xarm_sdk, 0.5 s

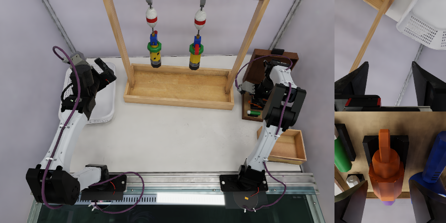R 389 -469 42, 0 1 -100, 98 -18 0, 64. L 376 291 279, 93 11 -36, -26 87 -41, 89. Camera -180 3 948, 50 2 -87, 0 -100 -2
right.set_servo_cartesian([388.7, -469.2, 41.6, -179.9, -0.4, 79.5])
right.set_gripper_position(613)
left.set_servo_cartesian([375.9, 291.2, 279.1, -131.2, 56.8, -119.8])
left.set_gripper_position(850)

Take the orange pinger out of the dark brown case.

right.set_servo_cartesian([387.0, -471.1, 38.0, -180.1, -0.1, 79.0])
right.set_gripper_position(609)
left.set_servo_cartesian([376.0, 291.2, 279.3, -131.2, 56.8, -119.7])
